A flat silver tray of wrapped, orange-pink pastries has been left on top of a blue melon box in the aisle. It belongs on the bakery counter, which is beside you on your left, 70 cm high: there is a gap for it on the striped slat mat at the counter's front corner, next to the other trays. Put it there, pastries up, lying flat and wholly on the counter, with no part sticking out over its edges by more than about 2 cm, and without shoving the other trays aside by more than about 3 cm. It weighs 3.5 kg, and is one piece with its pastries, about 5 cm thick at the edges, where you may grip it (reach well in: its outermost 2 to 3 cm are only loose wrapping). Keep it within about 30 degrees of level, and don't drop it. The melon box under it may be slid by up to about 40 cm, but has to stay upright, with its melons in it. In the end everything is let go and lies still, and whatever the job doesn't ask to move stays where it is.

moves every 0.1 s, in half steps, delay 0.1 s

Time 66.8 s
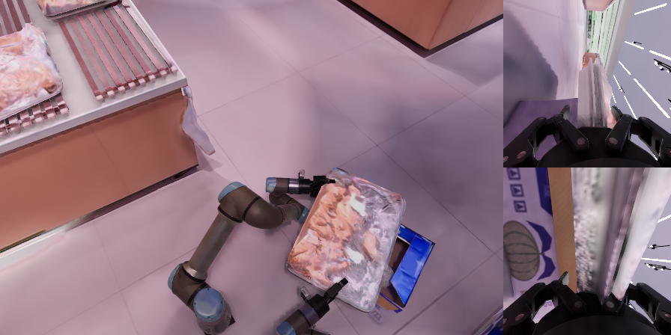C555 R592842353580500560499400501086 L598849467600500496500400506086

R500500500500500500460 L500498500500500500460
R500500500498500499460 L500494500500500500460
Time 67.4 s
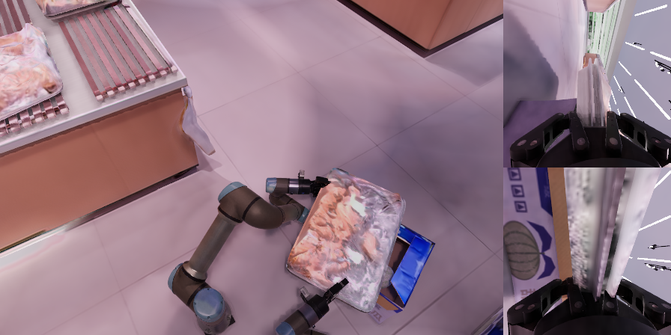C555 R592842352580500560499400501050 L598849467600500497501400506047

R497486500 L494484501
R497476500498498499490 L492472501503498500490
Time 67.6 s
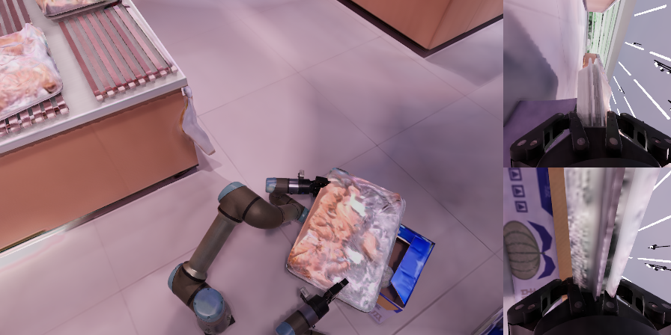C555 R592842352580501560500400502050 L598849467600500497500400506047

R497458500 L483450500
R497446500500494497490 L480436500504496501490
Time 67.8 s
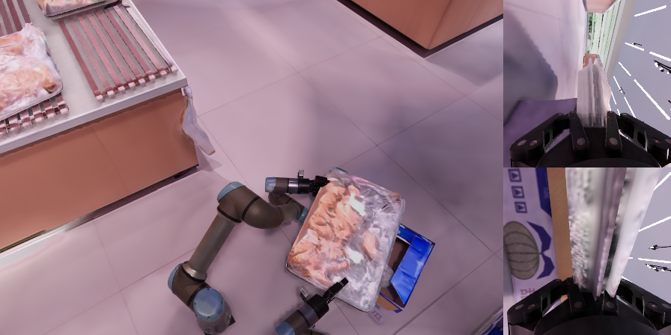C555 R591840353579501561500400502050 L597847467600500498500400506047

R497444500 L477436501503496500490
R497450500500496497490 L480442500503496500490
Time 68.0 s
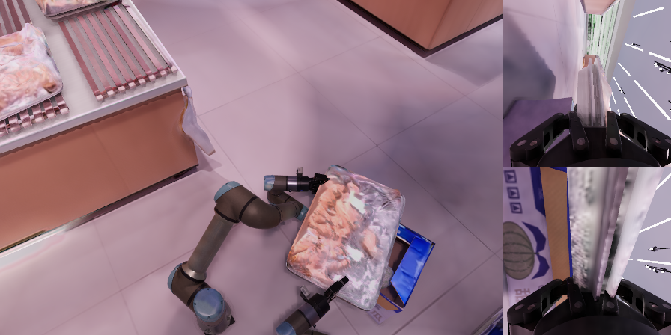C555 R591834353578501563499400503050 L595840467600501499501400505047

R497466500 L490464500
R500480500 L496480499
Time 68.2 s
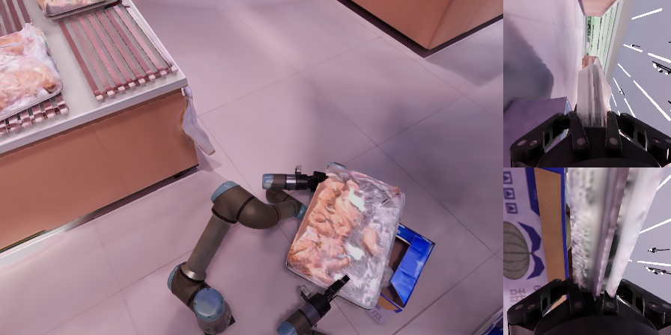C555 R591831353578501563498400503050 L594837467600501500501400505047

R500494500 L501494498
R500494500 L501494498
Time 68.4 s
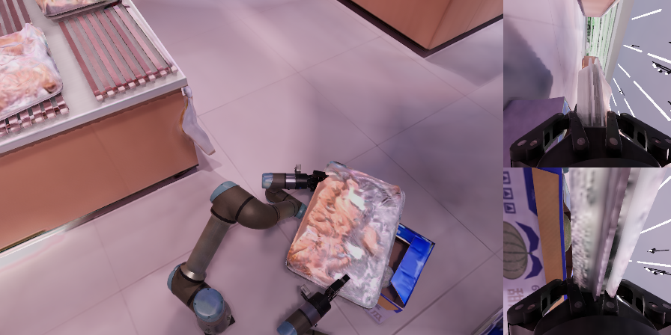C555 R591831353578501563498400503050 L594837467600501501501400505047

R500494500 L501494498
R501494498 L501494498
R501494498 L501494498
R500494500 L501494498
R500492500 L500494497
R500492500 L500494497
R497484500501498498490 L487484500501498498490
R492474501501496498490 L474472501501496498490
R485458504501492498490 L453454503503492500490
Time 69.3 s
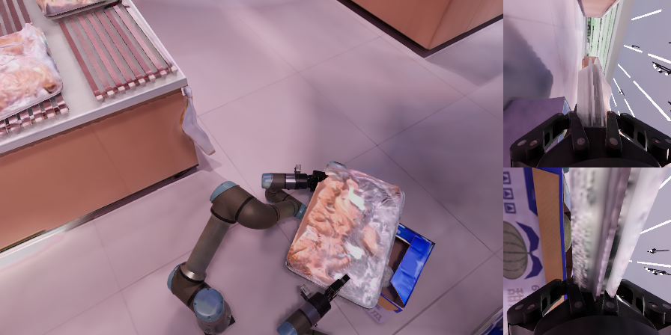C555 R590830353577501564498400504050 L592836468600501502500400505047

R480450503503490500490 L443444503503490500490
R472436507503486500490 L423430503503488500490
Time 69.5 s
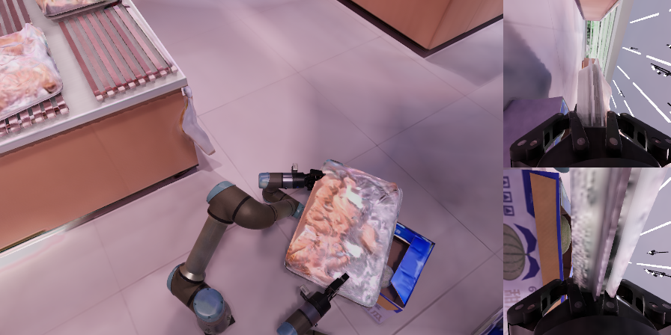C555 R588826353575501566498400504050 L587831468600501505501400504047

R470426507503486500490 L412420505503486500490
R464414511502482501490 L398408504503484500490
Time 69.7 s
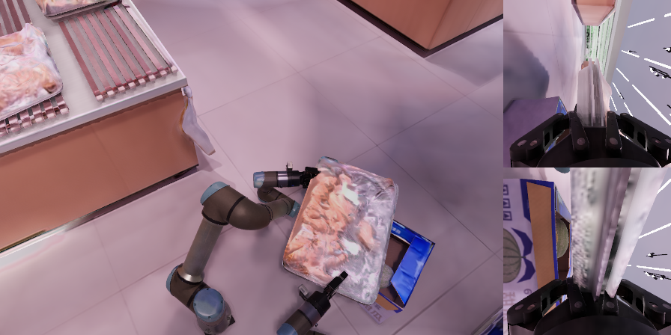C555 R586821354572501570498400503050 L579825469600501509501400504047

R462410511502482501490 L393404503504482498490
R460408513503480500490 L389402502504482498490
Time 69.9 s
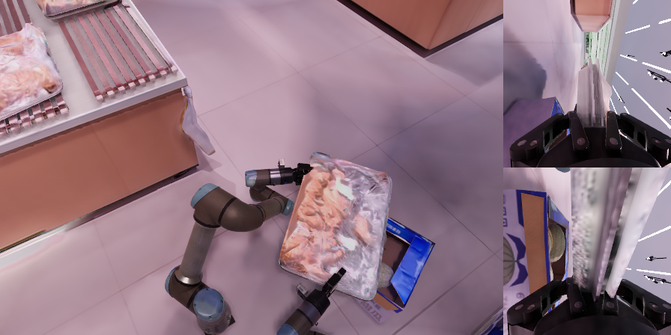C555 R582813355568501574498400503050 L569817469599501515500400503047

R459408515503482500490 L389402502503482500490
R461406516503482500490 L388402500503482500490
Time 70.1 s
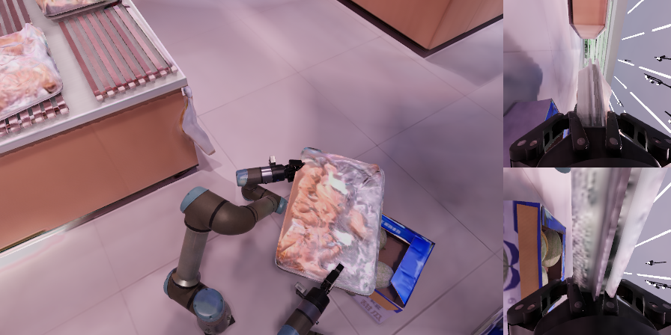C555 R579806357563501578498400503050 L559809470598501521500400503048

R461406516503482500490 L390402498503482500490
R461406519503482500490 L391402496503482500490
